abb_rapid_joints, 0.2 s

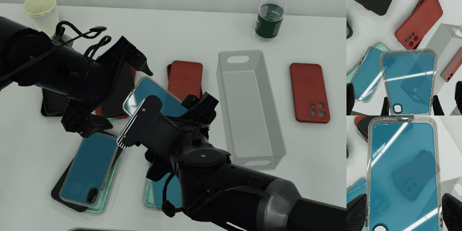R joints 58 98 -59 -60 35 42, 309 -5 163, 70 20 -68, 66 -54 52, 74. L joints -32 90 -73 -10 47 -74, 328 74 211, 34 -39 -85, 65 -56 52, 100. Camera 20 -28 691, 50 4 -86, 8 -100 0
T_ROB_R: MoveAbsJ [58.5,98.0,-59.4,-59.9,34.6,41.8], vmax, fine, tool0;
T_ROB_R: g_MoveTo 74.1;
T_ROB_L: MoveAbsJ [-31.9,90.0,-72.7,-10.3,46.9,-74.2], vmax, fine, tool0;
T_ROB_L: g_MoveTo 99.8;

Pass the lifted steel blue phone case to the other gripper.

T_ROB_R: MoveAbsJ [59.4,97.1,-59.2,-62.2,34.5,43.8], vmax, fine, tool0;
T_ROB_R: g_MoveTo 63.4;
T_ROB_L: MoveAbsJ [-32.8,94.0,-72.9,-11.4,42.8,-74.6], vmax, fine, tool0;
